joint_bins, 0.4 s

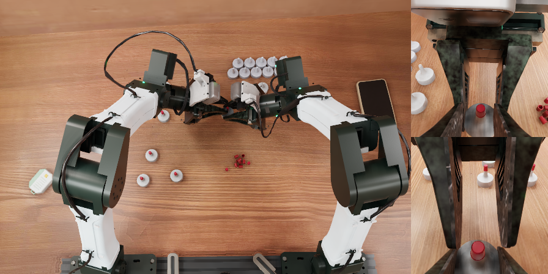R joints 11 117 68 -18 -58 -62, 376 -32 79, 5 88 -46, 100 -7 -2, 31. L joints -16 120 74 -14 64 57, 379 -17 110, -3 -91 -41, -100 3 0, 26. Camera 27 9 911, 32 2 -95, -1 -100 -3

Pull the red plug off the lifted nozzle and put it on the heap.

128 128 128 128 128 128 55 127 127 125 134 127 124 73
